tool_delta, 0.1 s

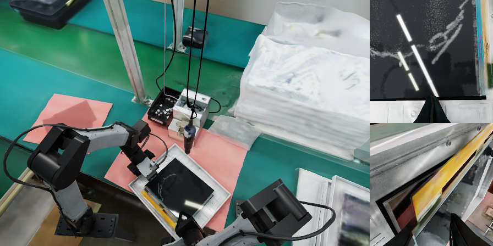R -2 816 110, -29 66 69, -50 -72 48, 27. L -131 837 270, 43 82 -39, -70 3 -71, 0. Camera 858, 0 85 52, 100 0 0

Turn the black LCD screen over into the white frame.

R503491500506501501501 L493508513496499497500
